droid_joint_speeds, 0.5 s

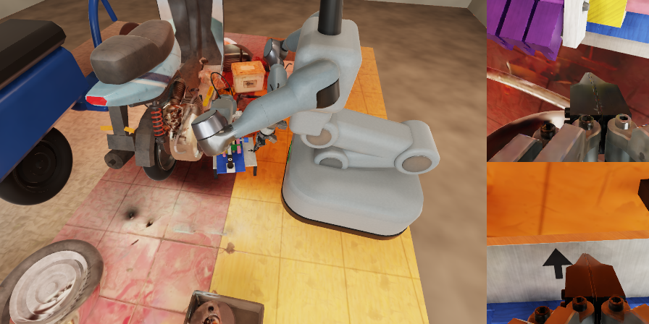R joints -17 56 -84 113 -81 1 -67, 235 -45 115, 32 12 -94, -34 94 0, 0. L joints -9 -57 79 -104 27 19 50, 429 13 217, 29 -22 -93, -40 86 -33, 0. Camera 63 880 1126, 16 -63 -76, -97 -25 0

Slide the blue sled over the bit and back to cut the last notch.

[0.00, 0.00, 0.00, 0.00, 0.00, 0.00, 0.00, 1.00, 0.26, -0.10, 0.04, 0.35, 0.09, -0.05, -0.35, 1.00]
